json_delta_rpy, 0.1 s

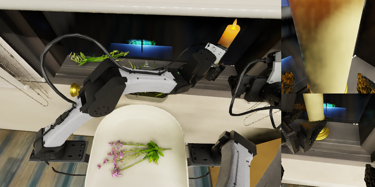R 190 -349 240, 84 1 -54, 1 -100 -1, 94. L 343 -312 178, 70 -69 -17, -70 -71 -2, 74. Camera -79 -23 573, 54 2 -84, 2 -100 -1

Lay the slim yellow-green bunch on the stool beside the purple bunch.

{"left": {"position": {"x": -8.8, "y": 12.0, "z": 5.8}, "rotation": {"roll": 0.0, "pitch": 0.2, "yaw": 0.1}}}
